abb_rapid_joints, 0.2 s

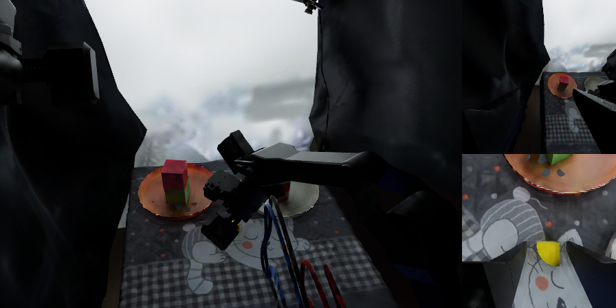R joints 27 127 96 -37 -8 -19, 445 0 29, 28 29 -91, 73 -68 1, 53. L joints 1 84 120 -73 1 1, 347 255 425, 81 0 -59, 0 -100 0, 72. Camera -69 73 624, 78 -12 -61, -15 -99 0
T_ROB_R: MoveAbsJ [27.0,126.5,96.3,-37.0,-7.7,-18.8], vmax, fine, tool0;
T_ROB_R: g_MoveTo 52.6;
T_ROB_L: MoveAbsJ [1.2,84.1,120.5,-72.6,0.8,0.8], vmax, fine, tool0;
T_ROB_L: g_MoveTo 71.5;

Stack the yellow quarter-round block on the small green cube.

T_ROB_R: MoveAbsJ [27.1,127.9,96.5,-35.8,-7.7,-18.7], vmax, fine, tool0;
T_ROB_R: g_MoveTo 41.9;
T_ROB_L: g_MoveTo 71.8;
